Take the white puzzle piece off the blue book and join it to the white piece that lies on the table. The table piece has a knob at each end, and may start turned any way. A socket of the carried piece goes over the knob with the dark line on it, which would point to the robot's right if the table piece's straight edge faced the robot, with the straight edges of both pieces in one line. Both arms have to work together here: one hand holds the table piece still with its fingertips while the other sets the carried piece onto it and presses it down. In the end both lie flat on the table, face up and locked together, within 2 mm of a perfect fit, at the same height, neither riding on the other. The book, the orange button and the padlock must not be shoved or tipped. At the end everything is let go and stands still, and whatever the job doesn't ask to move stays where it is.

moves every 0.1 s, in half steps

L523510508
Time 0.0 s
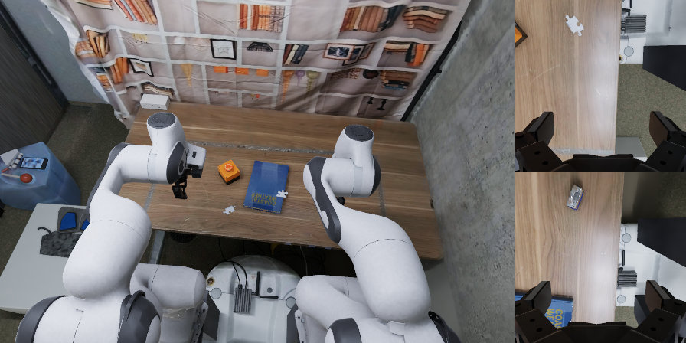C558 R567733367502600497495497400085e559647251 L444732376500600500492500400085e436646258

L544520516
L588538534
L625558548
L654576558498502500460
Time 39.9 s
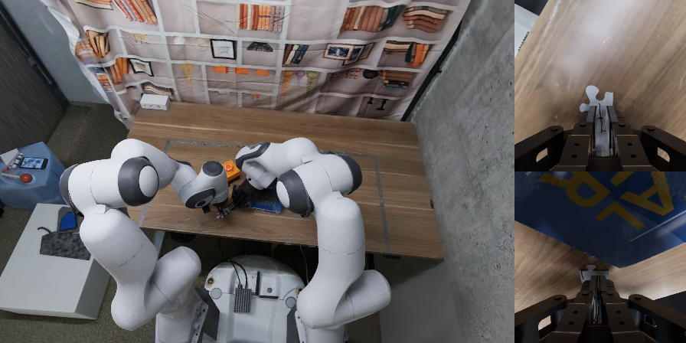C558 R476803391441571462553499415001e542667344 L466803386499600500450500587010e421651332

R496512504 L506502499
R496512504 L504526502
R496512504 L502532502
R496512504 L502536504
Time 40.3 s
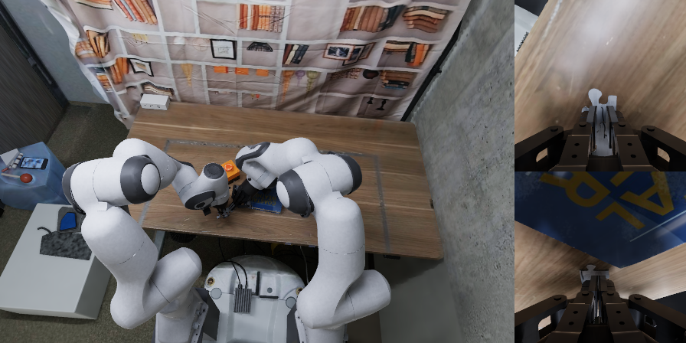C558 R476803391441571462553499415001e542667344 L466805385498600500450499587010e422652334

R496512504 L505524506
R496512504 L505520506e490518525
R496512504 L505514506
R496512504 L505512506e488514517
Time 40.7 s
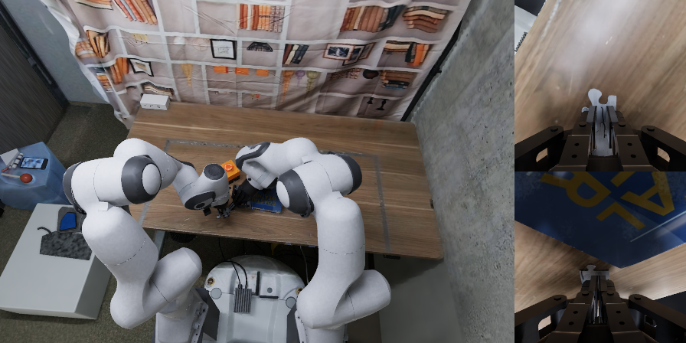C558 R476803391441571462553499415001e542667344 L466805385498600501450498587010e422652334

R496512504 L505510506
R496512504 L504504504
R496512504 L504500504
R496512504 L504494504
R496512504 L504490504
R498512504 L502488504
R498512504 L500490502
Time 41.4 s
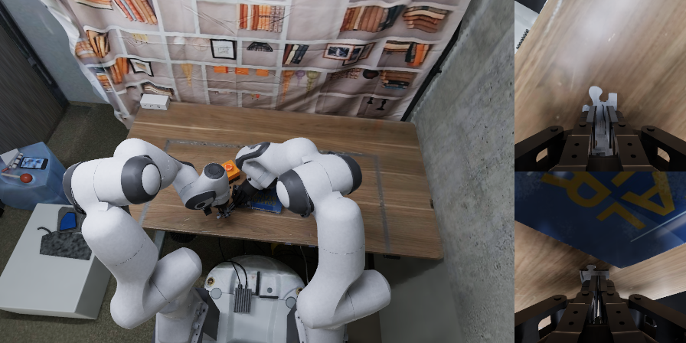C558 R476803391441571462553499415001e542667344 L467804385499600501449499586010e422652334

R498512504 L498496502
R498512504 L496500502
R498512504 L496504502496500500500
R498512504 L496506502
R498512504 L496508502
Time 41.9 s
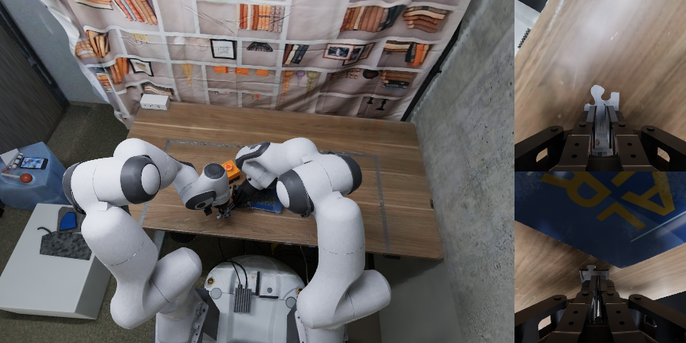C558 R476803391441571462553499415001e542667344 L467804385499600500449499586010e422652334

R498512504 L496510504498498500500
R498512504 L499508506
R498512504 L499506506
R498512504 L499506506
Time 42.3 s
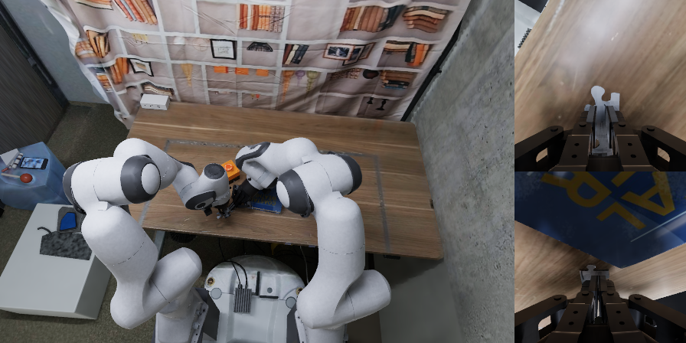C558 R476803391441571462553499415001e542667344 L467805385499600500448499586010e422652334

R498512504 L499502506
R498512504 L499498506
R498512504 L499494506
R498512504 L500500500500500500500
R498512504
R498512504 L500498500
R498512504 L500496498
R498512504 L500494498
R498512504 L500492498
R498512504 L498490496
R498512504 L498490496
R498512504 L498490496
R498512504 L498492496
R498512504 L498492496
R498512504 L498492496
R498512504 L496492498
R498512504 L494494501
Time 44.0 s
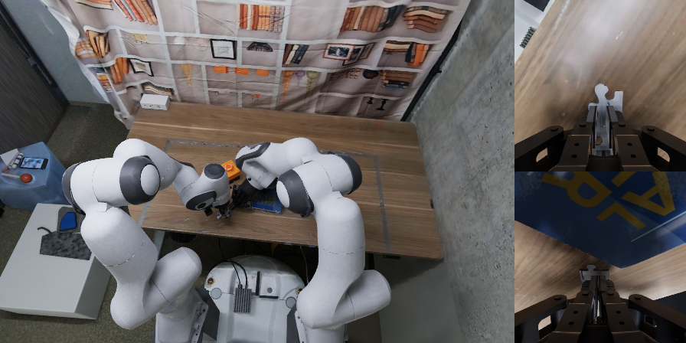C558 R476803391441571462553499415001e542667344 L467804385500600500448500585010e422651333

R498512504 L492496501
R498512504 L496498500
R498512504
R498512504
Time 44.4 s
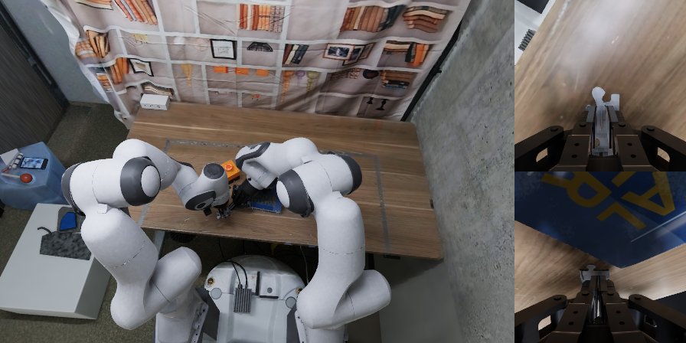C558 R476803391441571462553499415001e542667344 L466803385499600500448499586010e422651332

R498512504
R498512504
R498512504
R498512504 L502504502
R498512504 L502510502
R498512504 L502514502
R498512504 L502516502
R498512504 L502520502
R498512504 L504522502
R498512504 L506522501
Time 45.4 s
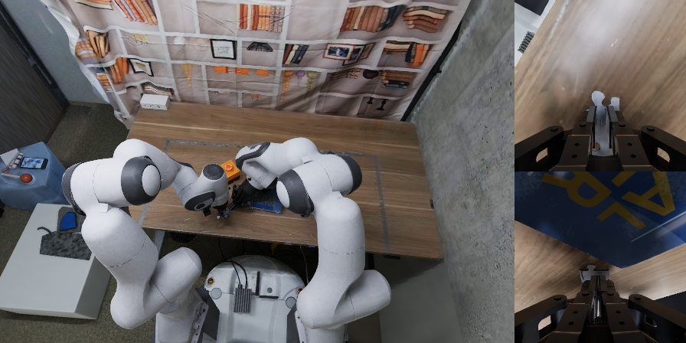C558 R476803391441571462553499415001e542667344 L466804384499600500449499586010e422651333

R498512504 L506522503
R498512504 L506522503
R498512504 L506520503
R498512504 L506516503
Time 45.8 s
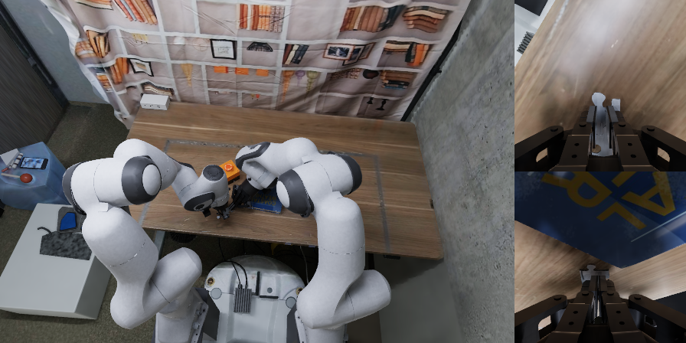C558 R476803391441571463553499415001e542667344 L466805384499600501450499586010e422651333

R498512504 L506510503
R498512504 L506506501
R498512504 L506502501
R498512504 L506502501
R498512502 L506502501
R498512502 L506502501
